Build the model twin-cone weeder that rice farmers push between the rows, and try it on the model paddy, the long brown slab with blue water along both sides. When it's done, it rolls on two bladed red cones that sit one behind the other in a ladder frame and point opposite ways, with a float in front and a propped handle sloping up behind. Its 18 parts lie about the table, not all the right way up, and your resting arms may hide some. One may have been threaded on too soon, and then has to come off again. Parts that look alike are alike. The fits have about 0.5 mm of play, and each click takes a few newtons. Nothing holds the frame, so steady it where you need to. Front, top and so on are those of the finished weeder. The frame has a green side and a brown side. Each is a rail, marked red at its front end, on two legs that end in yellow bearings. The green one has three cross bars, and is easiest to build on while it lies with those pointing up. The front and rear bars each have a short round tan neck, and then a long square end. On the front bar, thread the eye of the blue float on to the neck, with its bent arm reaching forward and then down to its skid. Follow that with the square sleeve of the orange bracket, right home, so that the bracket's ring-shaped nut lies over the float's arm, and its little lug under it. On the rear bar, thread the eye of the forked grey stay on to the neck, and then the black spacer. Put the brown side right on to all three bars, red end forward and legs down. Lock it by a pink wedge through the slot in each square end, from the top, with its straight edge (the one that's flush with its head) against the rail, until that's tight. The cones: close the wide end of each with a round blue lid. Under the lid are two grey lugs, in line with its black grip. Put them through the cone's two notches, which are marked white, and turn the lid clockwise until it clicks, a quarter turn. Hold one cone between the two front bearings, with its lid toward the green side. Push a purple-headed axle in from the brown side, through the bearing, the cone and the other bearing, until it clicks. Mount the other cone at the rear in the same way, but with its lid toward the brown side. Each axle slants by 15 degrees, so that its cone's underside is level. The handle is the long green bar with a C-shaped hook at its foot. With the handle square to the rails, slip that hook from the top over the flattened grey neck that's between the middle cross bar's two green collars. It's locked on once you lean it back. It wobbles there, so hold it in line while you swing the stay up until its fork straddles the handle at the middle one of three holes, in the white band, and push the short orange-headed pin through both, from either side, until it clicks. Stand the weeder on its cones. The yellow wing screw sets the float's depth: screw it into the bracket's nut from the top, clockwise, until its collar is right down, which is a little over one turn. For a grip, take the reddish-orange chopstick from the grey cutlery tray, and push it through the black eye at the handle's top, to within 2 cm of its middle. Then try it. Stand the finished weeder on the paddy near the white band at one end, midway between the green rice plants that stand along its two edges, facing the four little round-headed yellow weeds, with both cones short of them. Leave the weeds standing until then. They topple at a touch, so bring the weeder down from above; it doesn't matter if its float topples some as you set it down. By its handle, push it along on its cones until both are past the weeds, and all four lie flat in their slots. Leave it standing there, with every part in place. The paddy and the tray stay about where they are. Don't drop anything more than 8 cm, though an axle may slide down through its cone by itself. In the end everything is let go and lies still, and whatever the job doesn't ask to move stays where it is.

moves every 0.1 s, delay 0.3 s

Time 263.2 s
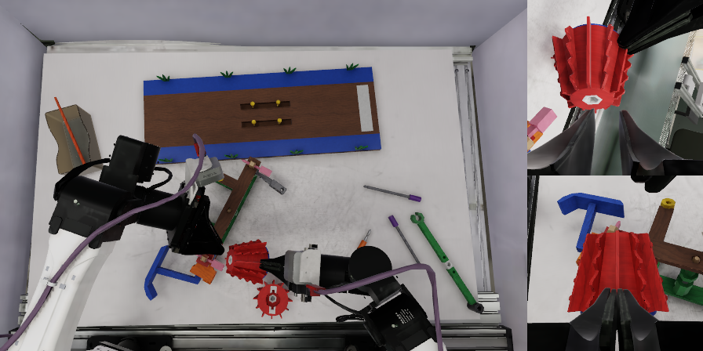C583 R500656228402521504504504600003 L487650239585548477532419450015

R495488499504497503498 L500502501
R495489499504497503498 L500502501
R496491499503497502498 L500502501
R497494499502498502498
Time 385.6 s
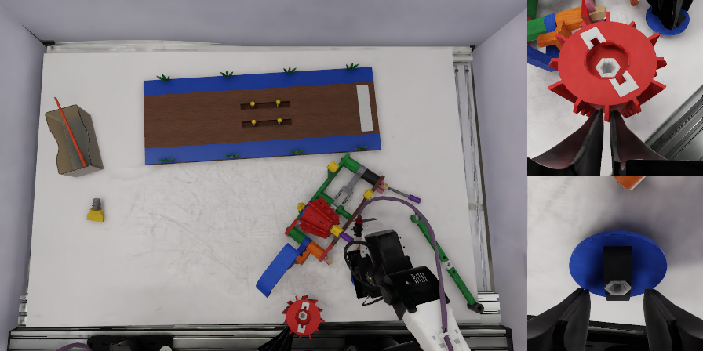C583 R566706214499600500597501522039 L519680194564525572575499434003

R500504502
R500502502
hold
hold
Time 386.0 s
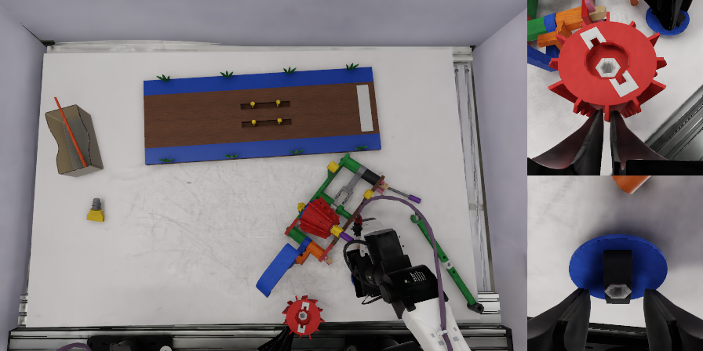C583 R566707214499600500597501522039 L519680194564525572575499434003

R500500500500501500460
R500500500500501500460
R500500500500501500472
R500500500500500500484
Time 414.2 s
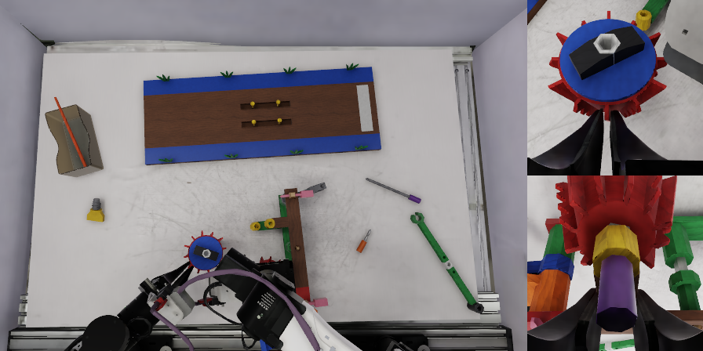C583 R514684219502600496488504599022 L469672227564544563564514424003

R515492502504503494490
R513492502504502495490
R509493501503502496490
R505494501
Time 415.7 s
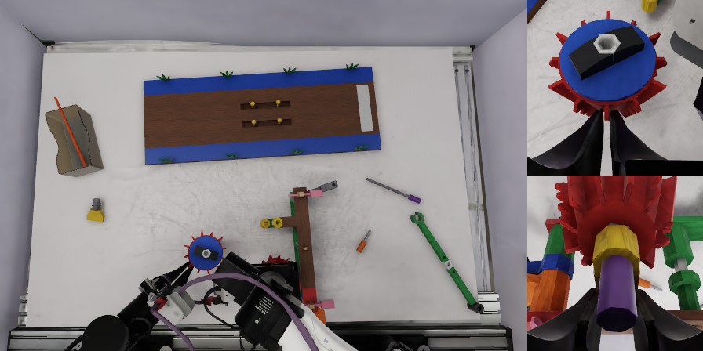C583 R518681220510600501491500600022 L469672227564544563564514424003

hold
R499505501
R498508502500500501490
R498511503
R497512502
R499514500
R501515499
R502516499
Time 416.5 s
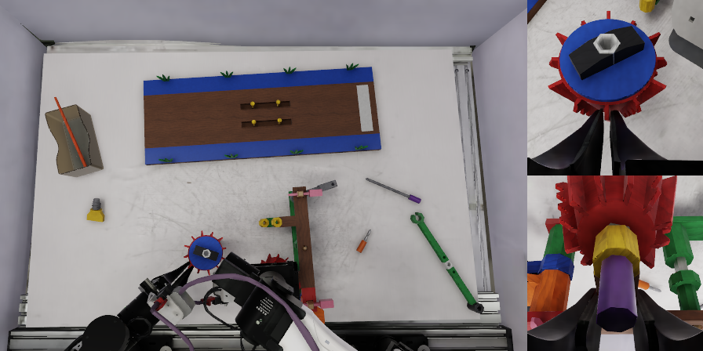C583 R517682220508600501491499600022 L469672227564544563564514424003

R502513499
R500509500
R500506500
R500505500
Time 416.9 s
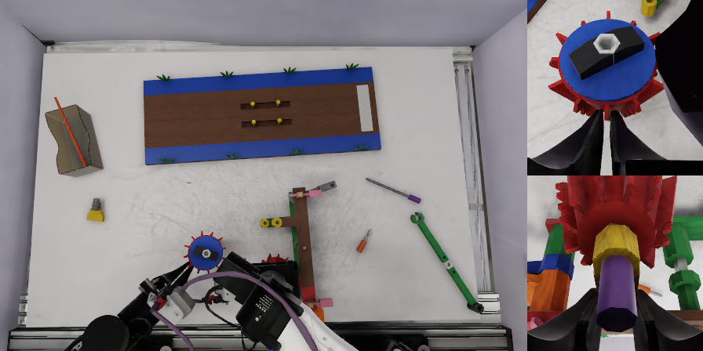C583 R518685220509600501491500600022 L469672227564544563564514424003

R501505500
R501506499
R501505499
R500503500
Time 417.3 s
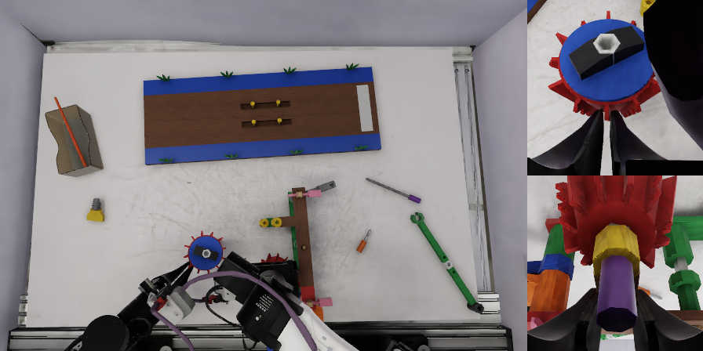C583 R518685220508600501491499600022 L469672227564544563564514424003

hold
hold
hold
R500503501
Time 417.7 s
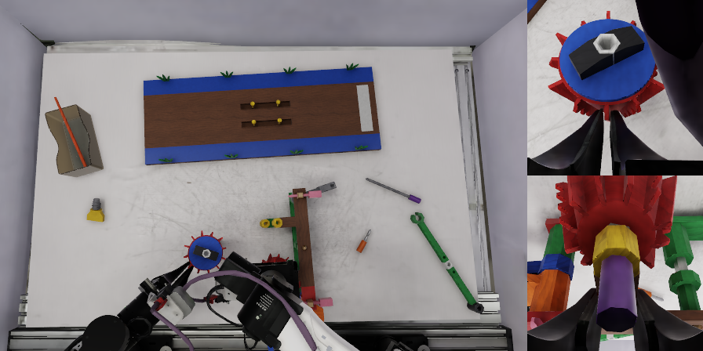C583 R518686220509600501491500600022 L469672227564544563564514424003

R499505501
R500507501
R501508500
R501507500
R501505500
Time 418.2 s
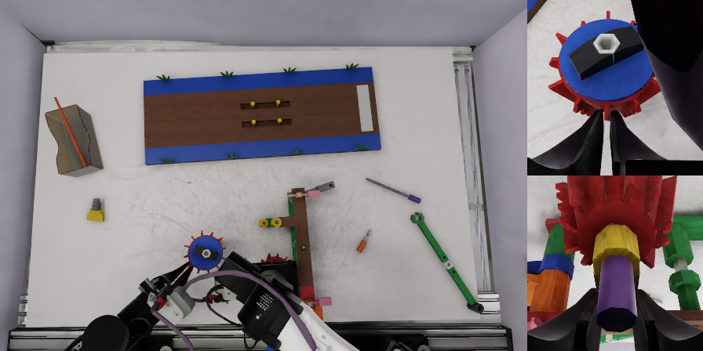C583 R517687220508600501491500600022 L469672227564544563564514424003

R501504500
R501504500
R501504500
R501504500
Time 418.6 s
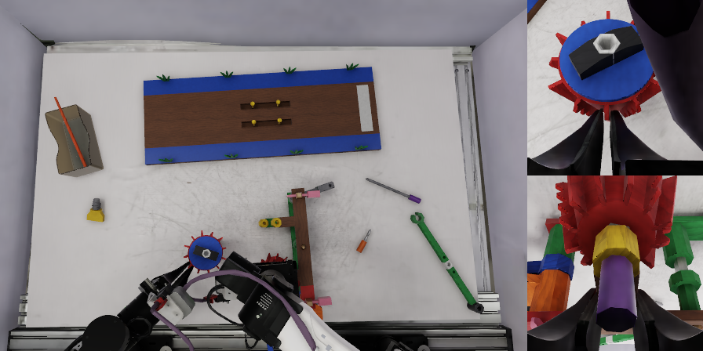C583 R518688220508600501491499600022 L469672227564544563564514424003

R501504500
R500500500500500500490
hold
hold
hold
R500500500500500500520
R500500500500500500520
R500500500500500500519
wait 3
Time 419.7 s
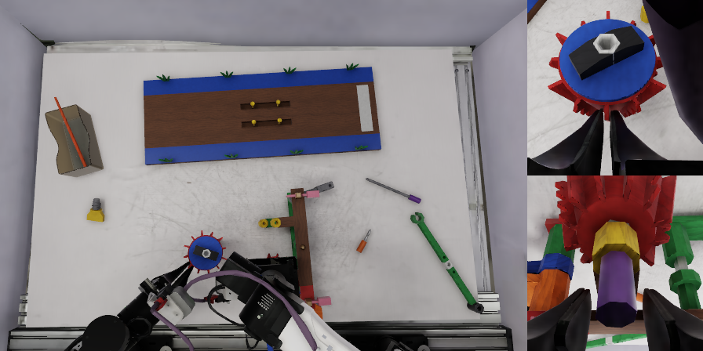C583 R518688220508600501491499600040 L469672227564544563564514424003

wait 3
R503481496499500498500
R506462492497500496500
R504451497498506498500
R500449502500511501500
R509467506498528501500
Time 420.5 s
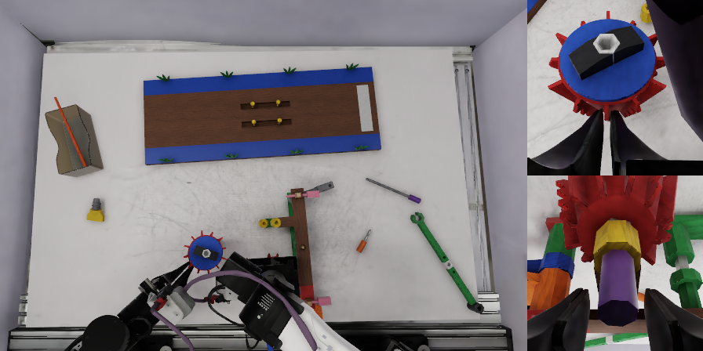C583 R518685220509600501491500600040 L469672227564544563564514424003

R518483510495544501500
R526499515493557501500 L505499502500501500498
R526507518492563502500 L510499505501503499498
R523510519492565503500 L531505518502509498498
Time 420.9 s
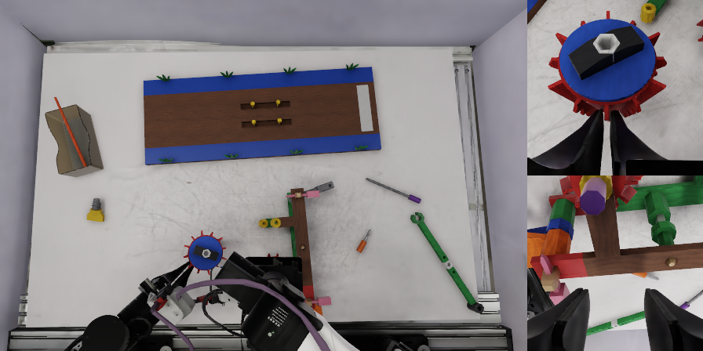C583 R519670224503600504508496600040 L469672227564544563564514424003

R520512519492566503500 L552511532504515496498
R519513520492566503500 L556519534503515496498
R518514522491566504500 L552522529502514496498
R519515524491566504500 L541511519504510495498
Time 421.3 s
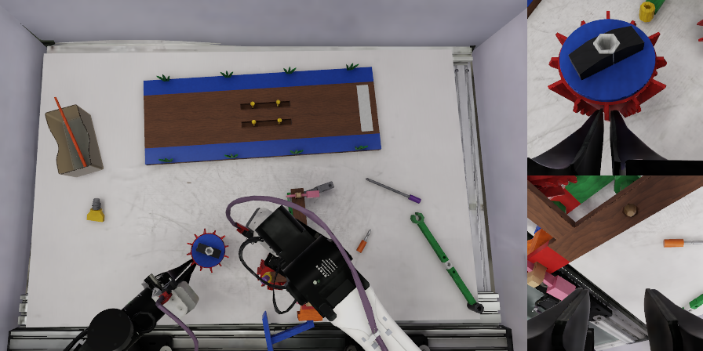C583 R531670232500600499564501577040 L473676231566547559561512422003

R520515525491566505500 L537496515507508493498
R521516526490566505495 L533492510506506494498
R521515527490565506495 L530494505504505496498
R528515531490568506495 L521494502503504497498
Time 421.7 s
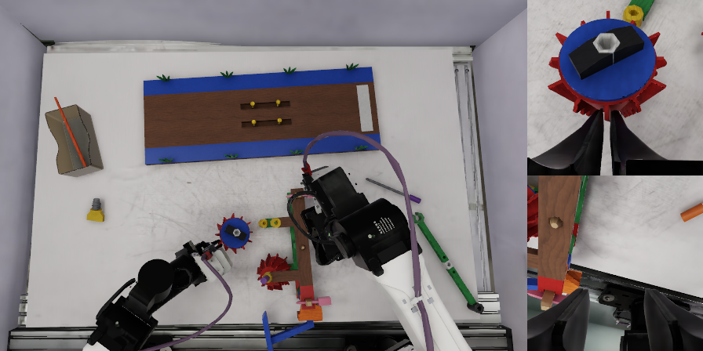C583 R541671239494600497597506523040 L483689238569553549553508416003

R534517534490570506500 L514493501503502497498
R540522536491569506500 L508493502503501497498
R542527537492566505500 L507493501503500497498
R544534537493563505500 L507494501502500498498
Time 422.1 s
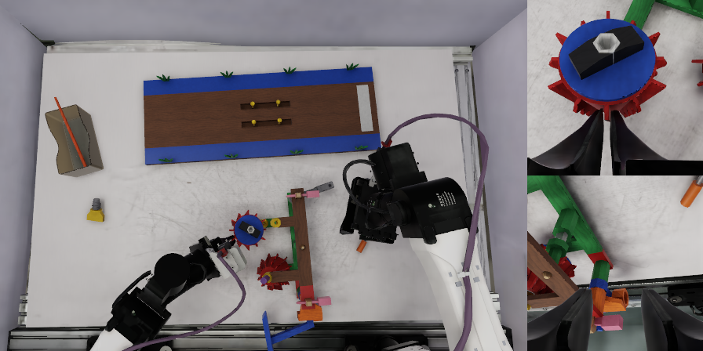C583 R553672247487599498591511459036 L489689239572551547550509414003

R547539538494560505500 L506495500
R556545535494561505500 L505496500
R564549531494562504500 L503497502
R564548523494558504500 L501498502
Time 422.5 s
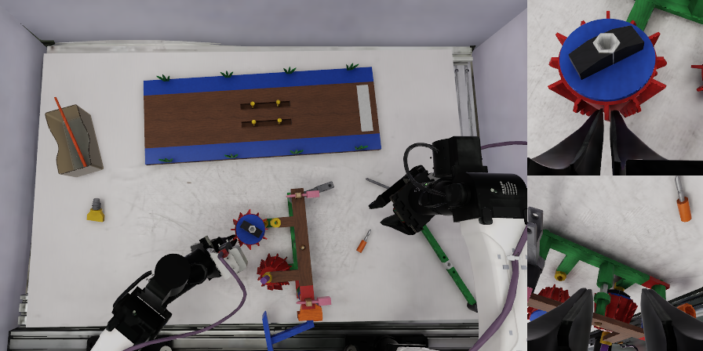C583 R569678255484599503548510413036 L490688239573550547549510413003

R561545516494554504500
R546537510495541504500
R535532504495532504500
R518524504496519504500
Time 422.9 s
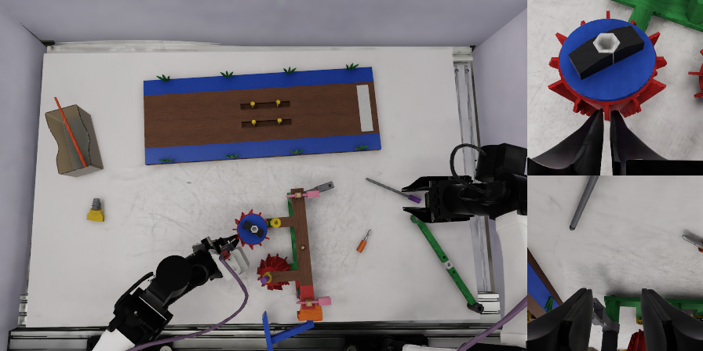C583 R589689260485599507492506400036 L491687240573548548550510414003

R506518504497511504500
R500515504497506504500
R497514503497503503500
R497514502496502503500
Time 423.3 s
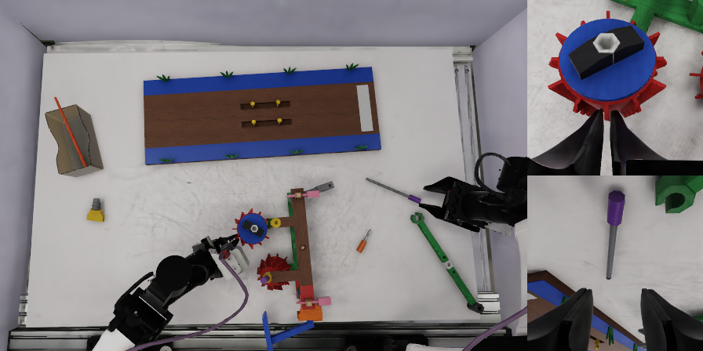C583 R598693261486599509469504405036 L491687240573548548550510414003

R496514501496502503500
R496512501497502503500
R497507501498501502500
R498502500
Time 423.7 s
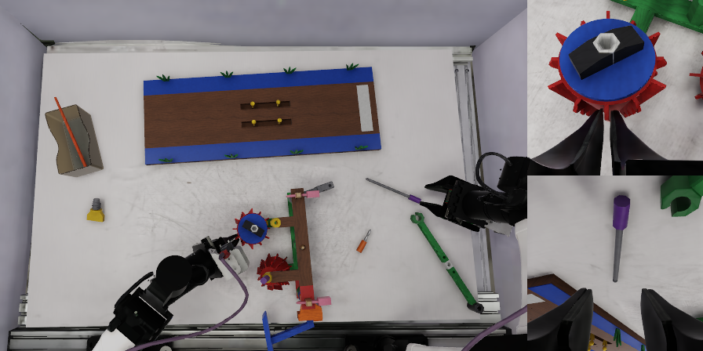C583 R599695261485599508466503406036 L491687240573548548550510414003

hold
hold
hold
R504511502501501499500
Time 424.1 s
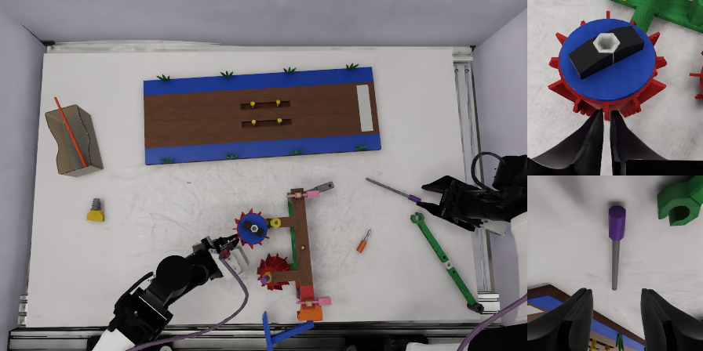C583 R598697261484598507465501406036 L491687240573548548550510414003

R507521504502502499500
R508527505503503499500
R507527504502503499495
R507522504502503499495
R507516503502502498500
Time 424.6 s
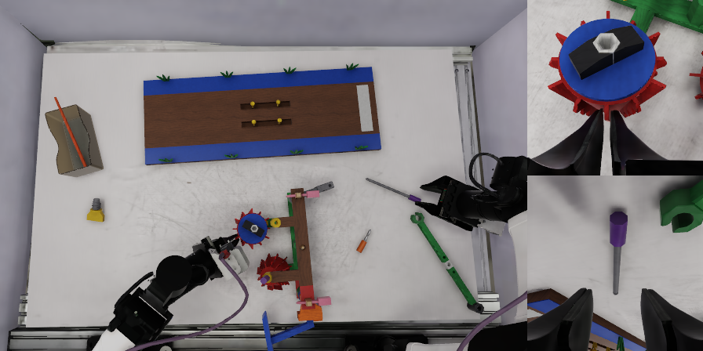C583 R598700261484598507464501407036 L491687240573548548550510414003

R506514502
R505509501
R505508500501502500500
R504508499500502500500
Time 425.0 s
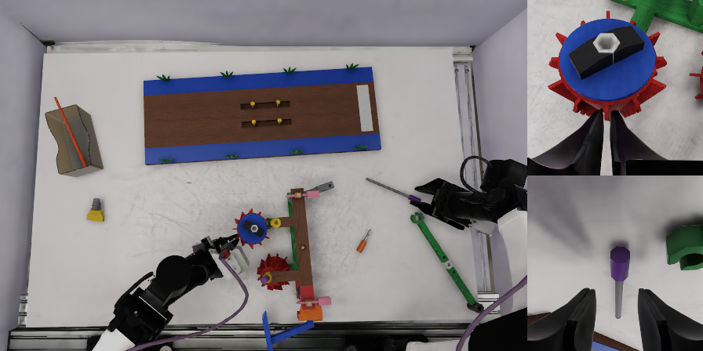C583 R599707262484598508463501407031 L491687240573548548550510414003

R503510497
R502511496498501501500
R501509496
R502506498
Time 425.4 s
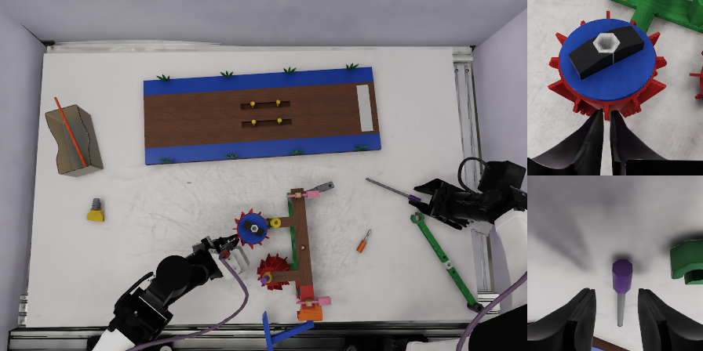C583 R599710262484598508462502407031 L491687240573548548550510414003

R503503498
R503501498
R503501498
R503501498
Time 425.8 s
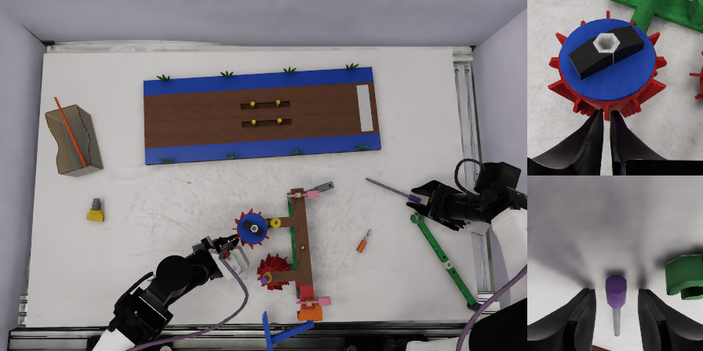C583 R599712261484598507462500407031 L491687240573548548550510414003

R503501498
R502501498
R501501499
hold
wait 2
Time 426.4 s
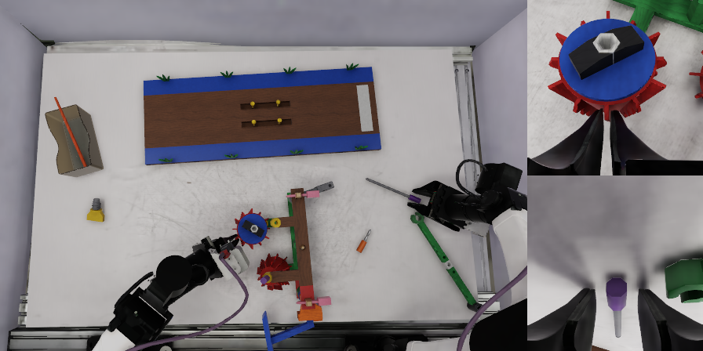C583 R599712261484598507461500408031 L491687240573549548550510414003

R500500500500500500468
R500500500500500500468
R500500500500500500479
R500500500500500500488
R500500500500500500488
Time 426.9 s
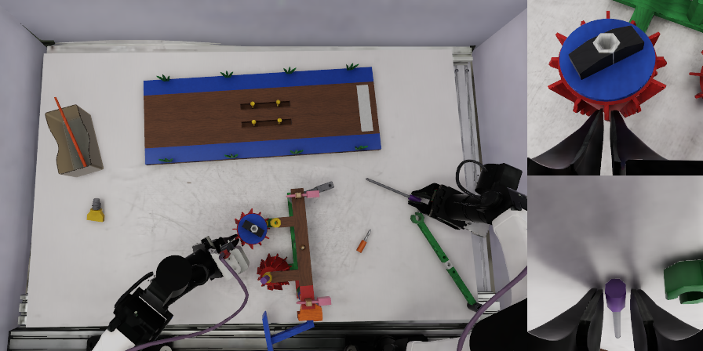C583 R600712261484598507461500408012 L491687240573549548550510414003

R500500500500500500488
R494484497499500500490
R488468494497500501490
R488459497499499501490
R492451504502499499490
R495456509505499498490
R495465507505499497490
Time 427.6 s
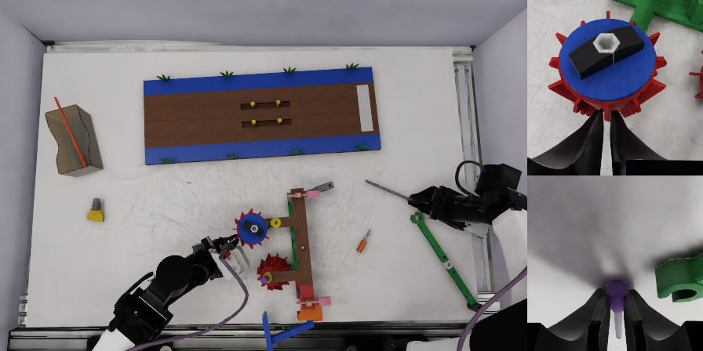C583 R598711258482598503461495408012 L491687240573549548550510414003

R495476503503500498490
R495481501
R496481503503500499490
R496481503503499499490
